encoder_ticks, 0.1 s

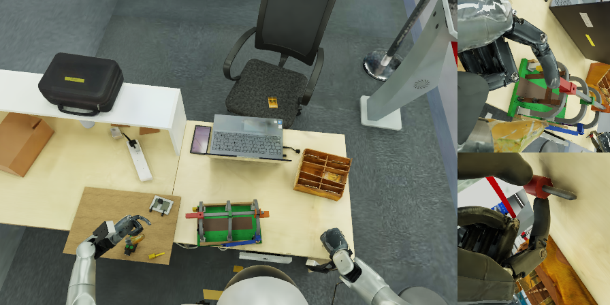R joints -25 -53 57 -87 72 5 18, 351 -387 14, 35 -43 -83, 79 62 1, 14, tips 29 115 122, 18 136 133, 2 107 74, -19 110 78, -39 109 74. L joints -7 37 5 -80 21 -58 -25, 306 331 252, -26 -97 0, -95 25 17, 35, tips 55 -109 117, 59 -151 129, 28 -105 68, 7 -114 72, -12 -119 68. Camera 74 43 1320, 46 1 -89, 5 -100 1
1766,1444,2693,1061,2872,2105,2251,14,29,115,122,18,136,133,2,107,74,-19,110,78,-39,109,74,1963,2464,2103,1143,2286,1394,1762,35,55,-109,117,59,-151,129,28,-105,68,7,-114,72,-12,-119,68

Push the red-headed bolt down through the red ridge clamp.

1767,1412,2685,998,2853,2142,2254,0,29,114,123,18,135,133,2,107,74,-19,110,78,-39,109,74,1963,2464,2103,1143,2286,1394,1762,40,55,-110,116,59,-151,129,28,-105,68,7,-114,72,-12,-119,68
